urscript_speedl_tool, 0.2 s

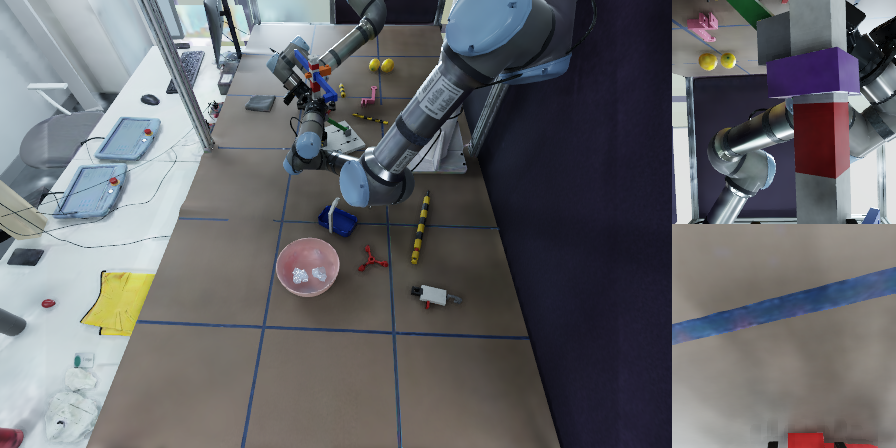R -82 995 1362, 67 71 -23, 32 0 95, 41. L -74 730 1125, 9 0 100, -100 1 9, 57. Camera 1016, -1 82 58, 100 2 0

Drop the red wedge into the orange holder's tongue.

speedl(in_tool([0.000, 0.000, 0.000, 0.00, 0.00, 0.00]), a=5) # right
rq_move(136) # right
speedl(in_tool([0.000, 0.000, 0.000, 0.00, 0.00, 0.00]), a=5) # left
rq_move(89) # left
